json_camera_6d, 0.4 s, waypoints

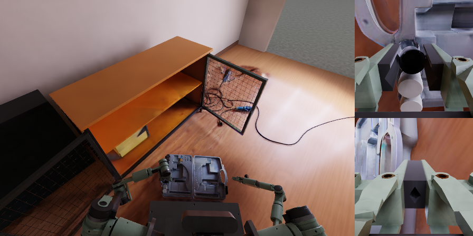R 476 508 1370, -63 7 77, 68 52 52, 0. L -94 517 1341, 1 67 74, 100 5 -6, 25. Camera 1455, -1 -67 -74
{"right": {"position": [0.476, 0.508, 1.370], "rotation": [0.362, -0.853, 0.375, 0.683, 0.517, 0.516], "gripper": 0.000}, "left": {"position": [-0.094, 0.517, 1.341], "rotation": [0.074, -0.737, 0.671, 0.997, 0.049, -0.056], "gripper": 0.025}}

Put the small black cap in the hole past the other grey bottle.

{"right": {"position": [0.476, 0.508, 1.370], "rotation": [0.363, -0.853, 0.376, 0.683, 0.518, 0.516], "gripper": 0.000}, "left": {"position": [-0.094, 0.522, 1.345], "rotation": [0.071, -0.735, 0.675, 0.997, 0.051, -0.049], "gripper": 0.012}}
